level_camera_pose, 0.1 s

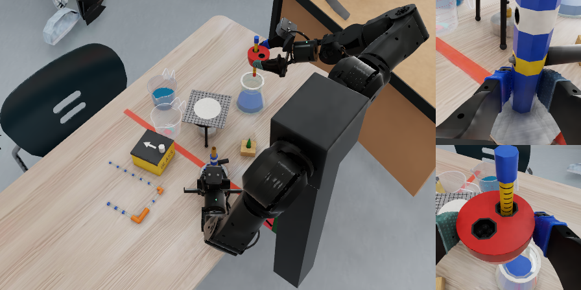R 122 955 949, -90 37 24, 25 0 97, 62. L -4 1168 712, 0 19 98, 100 0 0, 23. Camera 1206, 1 83 56, 100 -1 0
R531739487410537524525500597062 L499792428500519598600500500023

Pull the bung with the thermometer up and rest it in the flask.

R531738493409534525526500596021 L498794427500522597600500500000
